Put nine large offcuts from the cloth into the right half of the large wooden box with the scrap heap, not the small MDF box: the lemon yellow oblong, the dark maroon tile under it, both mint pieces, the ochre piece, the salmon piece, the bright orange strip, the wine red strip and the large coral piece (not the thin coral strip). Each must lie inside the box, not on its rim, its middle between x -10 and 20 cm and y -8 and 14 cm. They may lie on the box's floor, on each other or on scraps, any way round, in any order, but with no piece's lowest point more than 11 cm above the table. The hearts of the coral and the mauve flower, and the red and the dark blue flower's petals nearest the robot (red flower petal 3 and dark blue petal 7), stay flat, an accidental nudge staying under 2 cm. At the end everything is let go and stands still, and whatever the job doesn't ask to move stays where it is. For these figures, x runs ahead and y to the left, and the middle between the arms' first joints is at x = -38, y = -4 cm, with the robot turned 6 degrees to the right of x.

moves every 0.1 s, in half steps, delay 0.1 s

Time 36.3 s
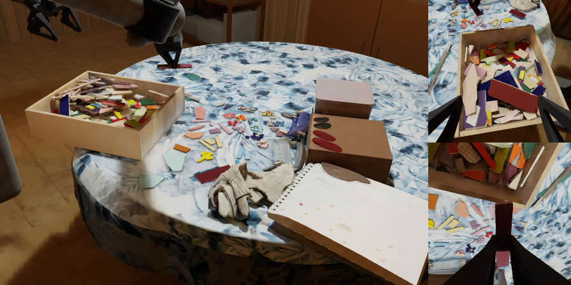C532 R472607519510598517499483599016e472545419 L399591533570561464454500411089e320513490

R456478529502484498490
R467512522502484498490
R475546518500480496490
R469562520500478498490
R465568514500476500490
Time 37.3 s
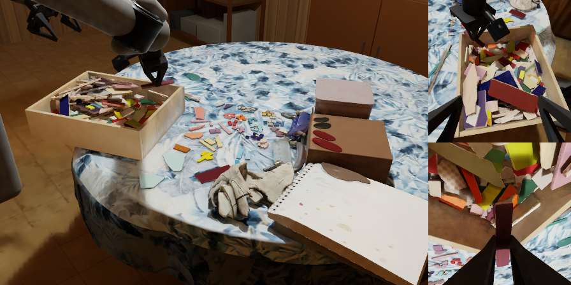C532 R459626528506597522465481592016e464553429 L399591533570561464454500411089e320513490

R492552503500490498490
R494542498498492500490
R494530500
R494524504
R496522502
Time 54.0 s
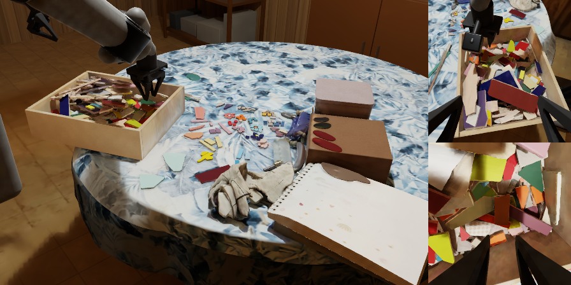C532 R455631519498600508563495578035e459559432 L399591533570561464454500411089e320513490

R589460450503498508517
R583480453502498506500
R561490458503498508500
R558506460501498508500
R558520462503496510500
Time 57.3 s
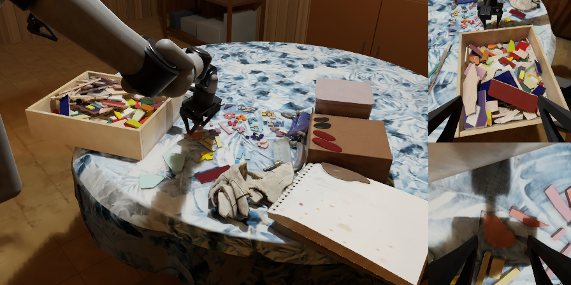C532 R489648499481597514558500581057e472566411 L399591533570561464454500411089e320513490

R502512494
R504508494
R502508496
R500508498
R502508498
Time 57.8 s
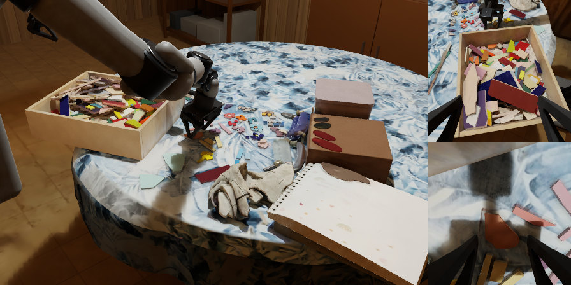C532 R489650498481597514558500581057e472567411 L399591533570561464454500411089e320513490

R498506500
R498504502
R498504502
R500506500
R500506500
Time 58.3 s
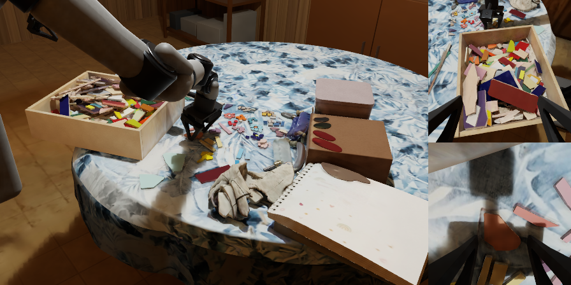C532 R489651498480597514558500581057e471567412 L399591533570561464454500411089e320513490

R498504500
R498504500
R498506498
R500500500
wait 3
R500502500500500500460
R500504500500500500460
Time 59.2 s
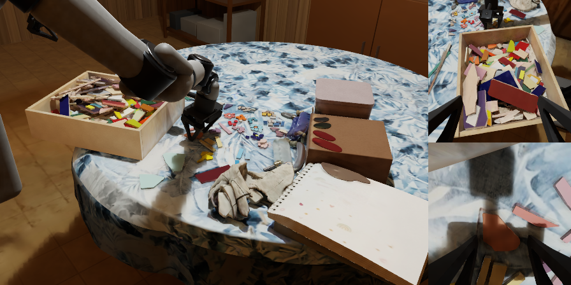C532 R489652498480597514558500581051e471567412 L399591533570561464454500411089e320513490

R500504500500500500460
R498504498500500500460
R500504496500500500460
R500504498500500500460
R498504498
R498502498
R500502496
R498502498
hold
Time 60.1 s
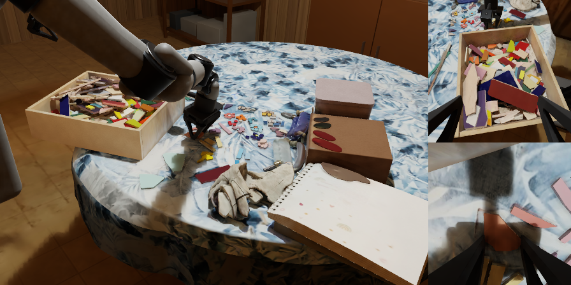C532 R489652499481597515558499581040e471567412 L399591533570561464454500411089e320513490

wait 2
R503484492496502500490
R507466484494502502490
R505438490
R506416504500500498490
R491394519504494496490
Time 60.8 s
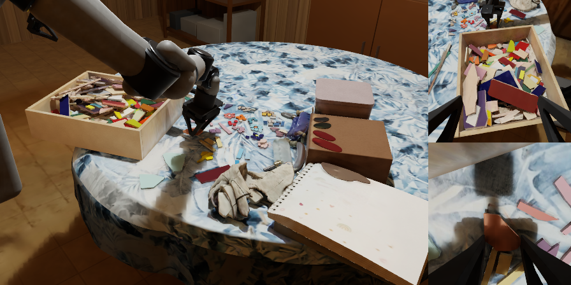C532 R489643497479597513559502581040e473564409 L399591533570561464454500411089e320513490

R480388525506492496490
R457398541506492496490
R441416552506492496490
R433454552504492498490
R429478553504490500490
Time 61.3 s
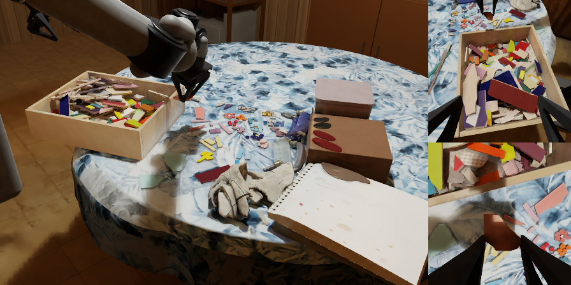C532 R478623507481597516554496584040e475556411 L399591533570561464454500411089e320513490

R435490548504492498490
R462494533
R462504535504498498490
R456514539504498498490
R445524542502496498490
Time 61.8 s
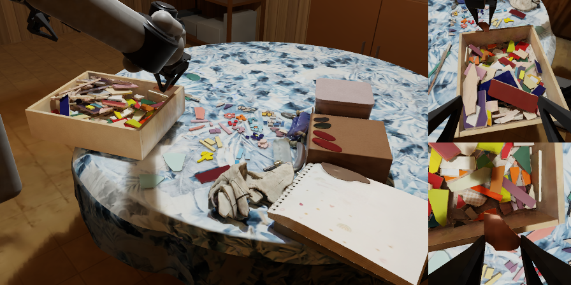C532 R466624516481596518551494586040e471558419 L399591533570561464454500411089e320513490

R454512531
R470520526
R479534521502498498490
R477542518
R477528514
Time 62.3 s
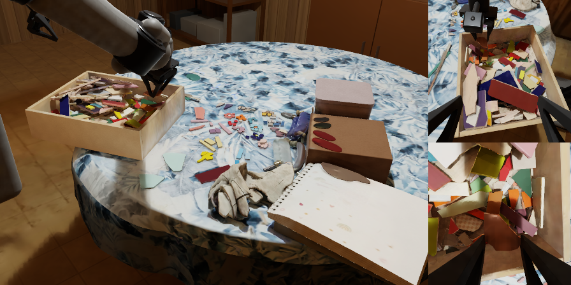C532 R458631521481596518549493587040e465561425 L399591533570561464454500411089e320513490

R485518513
R493518510
R496520506
R496514506
R498506506
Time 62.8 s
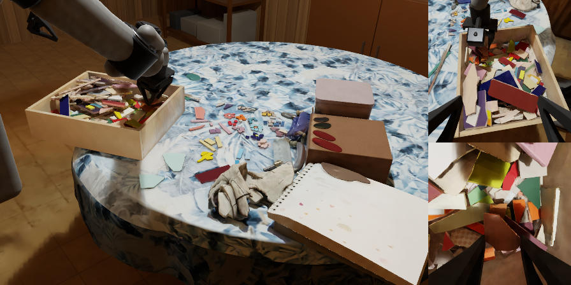C532 R455638523480596518549494587040e462565427 L399591533570561464454500411089e320513490

R498506504
R500506504
R500508504
R500508504
R500506504
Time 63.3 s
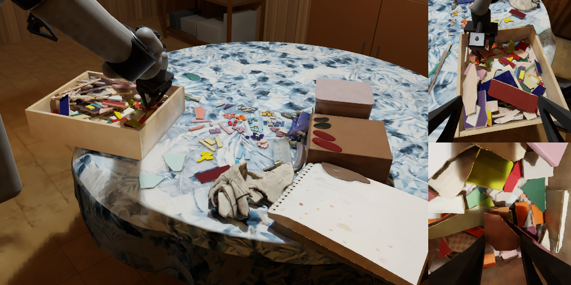C532 R455641523480596518548494587040e461566428 L399591533570561464454500411089e320513490

R500500504502498498514
R502498504502498498512
R502496504502500498511
R502496504
R504496502
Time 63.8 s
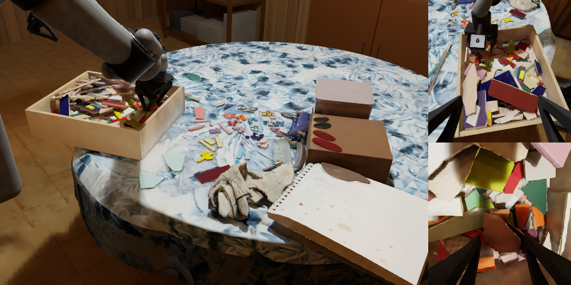C532 R454641523480596519548493587051e460566428 L399591533570561464454500411089e320513490

R504496502
R502496502
R502496502
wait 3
R507478491496502500500
R517458481494502502500
R524436466494492498500
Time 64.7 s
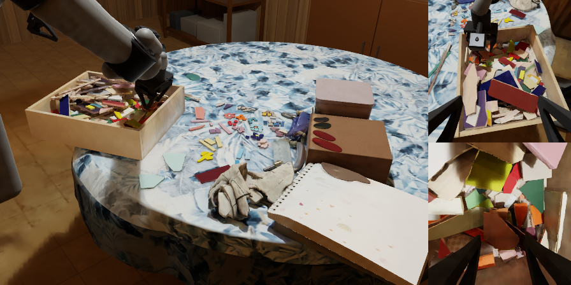C532 R455637523480596518548493587051e463564426 L399591533570561464454500411089e320513490

R531432454496484494500
R536446442495480492500
R540462435495478492500
R538474431496478494500
R538484429496478494500
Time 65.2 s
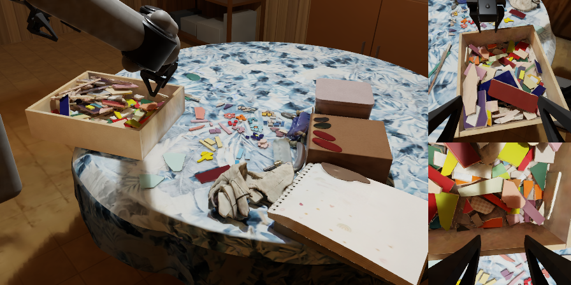C532 R461624512483598514534492594051e472556416 L399591533570561464454500411089e320513490

R540488429495478492500
R537494427495478492500
R537498425496478494500
R539502425496478494500
R537506427496478494500
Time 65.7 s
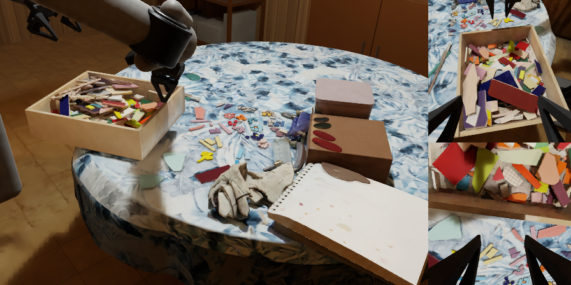C532 R471621495487599510513492599051e479549401 L399591533570561464454500411089e320513490

R537508427495480492500
R538508429497480492500
R540510429497478492500
R529508454498488496500
R527508454498488496500
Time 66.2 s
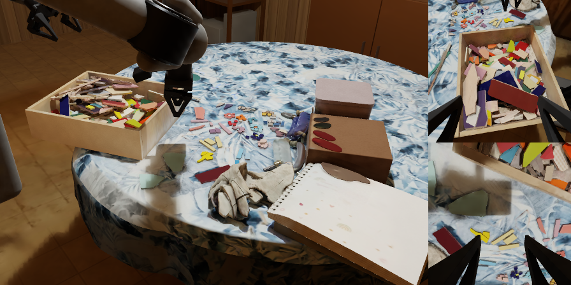C532 R478623480491599506496494600051e481544390 L399591533570561464454500411089e320513490

R529510446498482496500
R536516430496478494500
R531514450496490494500
R529514452498488494500
R531516446498482494500
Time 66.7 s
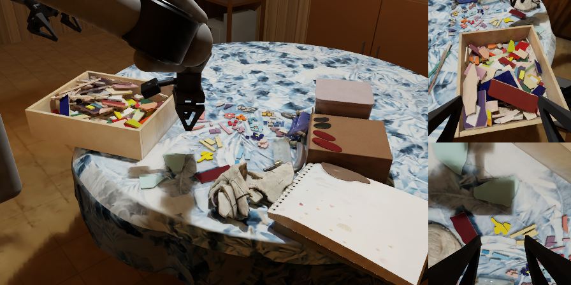C532 R485626468495600504482495598051e481541382 L399591533570561464454500411089e320513490

R536522430496480494500
R529518450496490496500
R525522454498490498500
R527530448498486496500
R528538434496484496500
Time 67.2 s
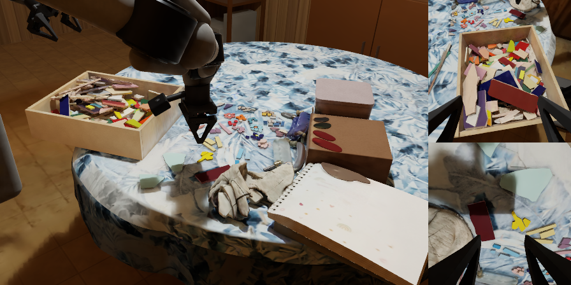C532 R491629458499600503469497595051e481539377 L399591533570561464454500411089e320513490

R523530446494492498500
R508534473
R501540490500498500500
R495546492
R496538494498498502500
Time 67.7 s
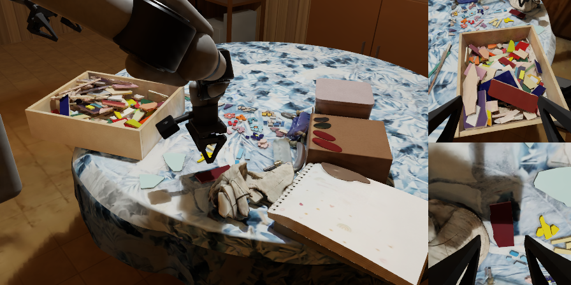C532 R496639449501600501464499593051e481541375 L399591533570561464454500411089e320513490

R498524496
R496520498
R496518498
R496520494
R496518496
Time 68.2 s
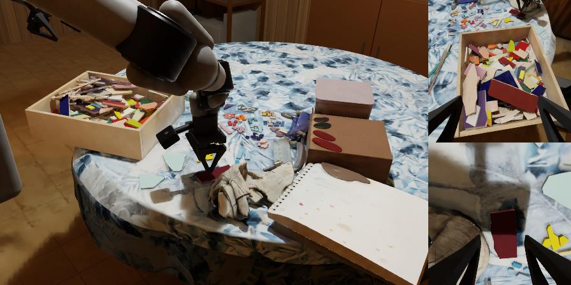C532 R495643448501600500463500593051e481544376 L399591533570561464454500411089e320513490

R498516498
R496516498
R496516498
R496512498
R498508496
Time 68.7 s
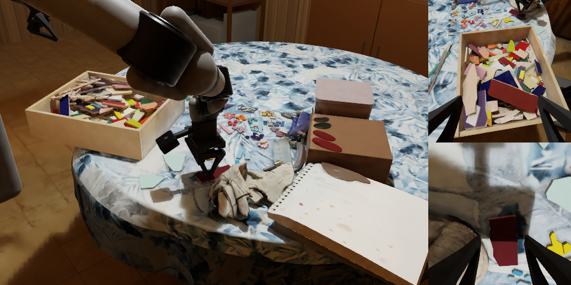C532 R495646448501600500463500593051e481546377 L399591533570561464454500411089e320513490

R498504496
R498504496
R498504498
R500504498
R500504498
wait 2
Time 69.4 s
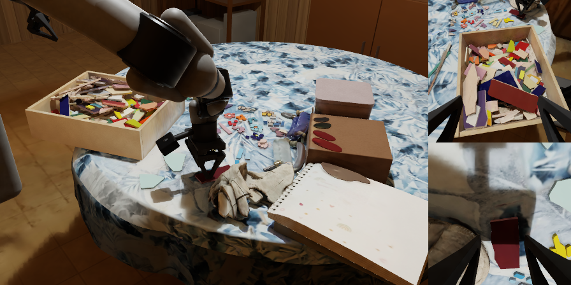C532 R495647448500600499463501593051e481547377 L399591533570561464454500411089e320513490

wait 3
R500504500500496500500
R500508502
R500510504500494500500
R500510506500494500500
R500510506500494502500
R500508504
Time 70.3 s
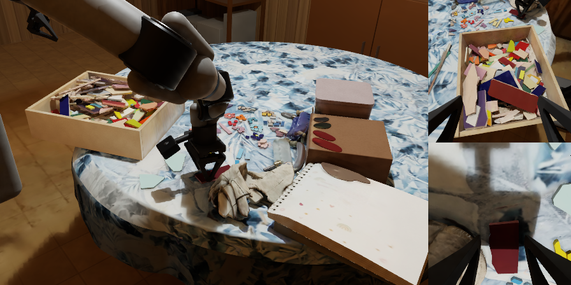C532 R495650448500600499458501591051e481548379 L399591533570561464454500411089e320513490

R500508502
R498508500
R500506500
R500506500
R502504502
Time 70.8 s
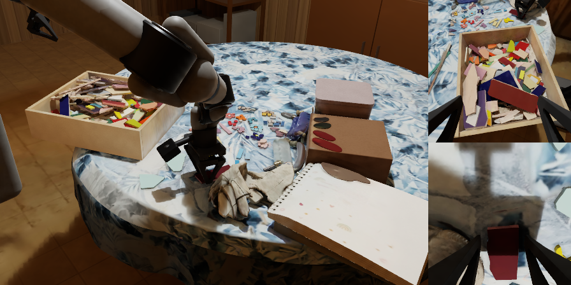C532 R495651448499600499458501591051e481549380 L399591533570561464454500411089e320513490

R500504502
hold
R500502502
R502504502
R502504502
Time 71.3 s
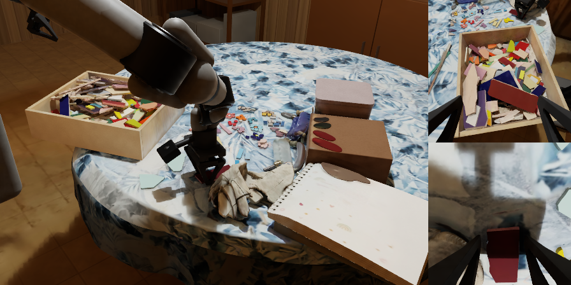C532 R495652448499600499458501591051e481550380 L399591533570561464454500411089e320513490

R500500500
R500500500
hold
hold
R500502500500500500460
R500504500500500500460
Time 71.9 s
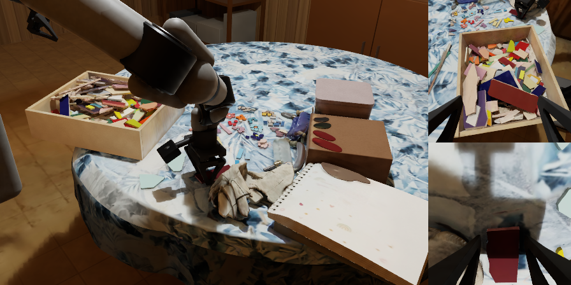C532 R495652449499600499457500590038e481550380 L399591533570561464454500411089e320513490

R500504500500500500462
R500502498500500500464
R500502498500500500464
R500502498500500500464
R506484494498502498490
R509466489496506496490
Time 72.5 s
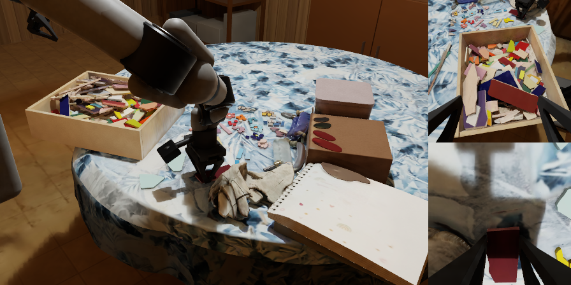C532 R495652449499600499457500590036e481549380 L399591533570561464454500411089e320513490

R500442506496506498490
R495426522
R477416548502502498490
R466414560
R456416571502502500490
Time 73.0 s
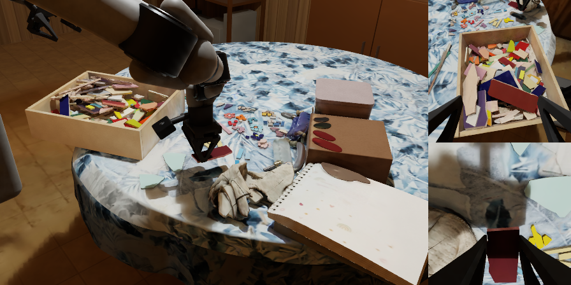C532 R491636455500600498461502592036e481543381 L399591533570561464454500411089e320513490

R453420577
R445426586502502500490
R444430590
R451442581
R455456571502500500490
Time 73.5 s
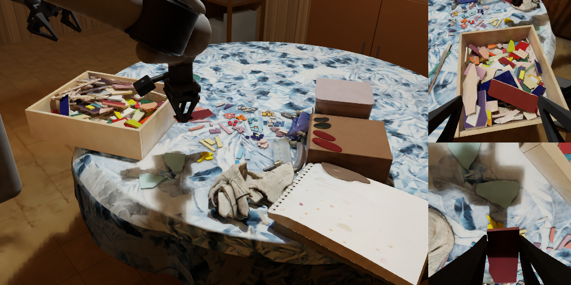C532 R480621472499600498463501593036e481540388 L399591533570561464454500411089e320513490

R460468561
R477478540500502500490
R475482542
R469484550500504498490
R460482565500504500490
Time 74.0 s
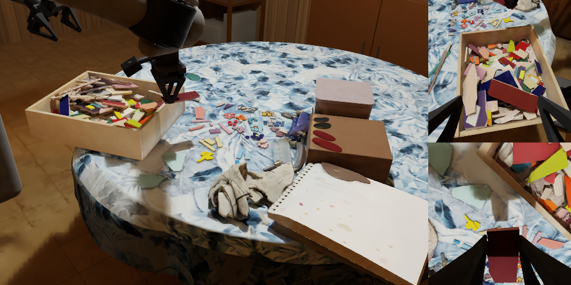C532 R471616486500600498465501594036e480541399 L399591533570561464454500411089e320513490

R469484546
R475492544e485490543
R473502548498504498490e479492553
R458500565
R459494545
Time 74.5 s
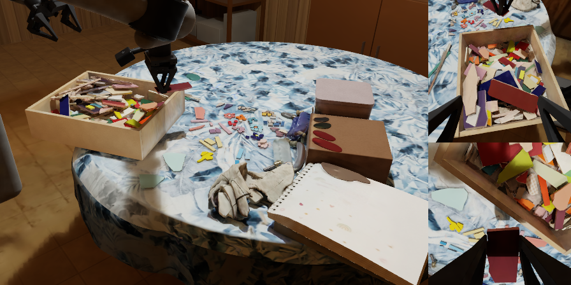C532 R465615498499600499468501595036e476542410 L399591533570561464454500411089e320513490

R469504540500500500490
R477518546500506498490
R464524556e462508563
R463508541e471496544
R470514538500500500490
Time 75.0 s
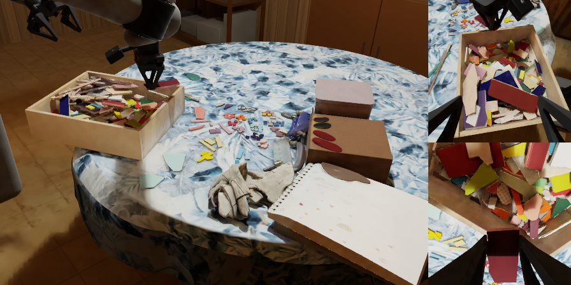C532 R455619511499600500468500595036e469546423 L399591533570561464454500411089e320513490

R473528544
R465542550500504500490
R464522534
R474526526
R487538523
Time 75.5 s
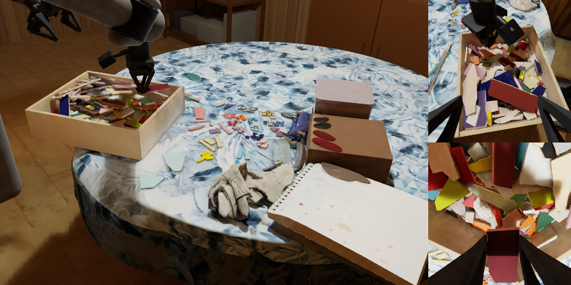C532 R449626518500600499470501595036e462550432 L399591533570561464454500411089e320513490

R487546519
R479532515
R485520515
R491518511
R496520504
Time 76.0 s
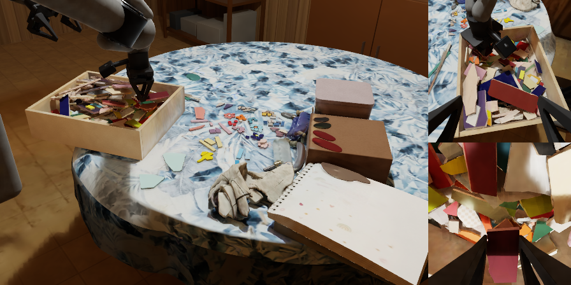C532 R448635522500600499471501596036e456553436 L399591533570561464454500411089e320513490

R494518502
R496510504
R496506504
R498506504
R498510502
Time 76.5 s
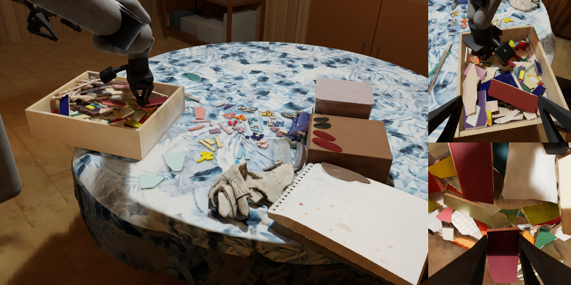C532 R448639522500600499471501596036e454555438 L399591533570561464454500411089e320513490

R496510502
R496508502
R498502502500500500514
R498502500500500500512
R500502498500500500511
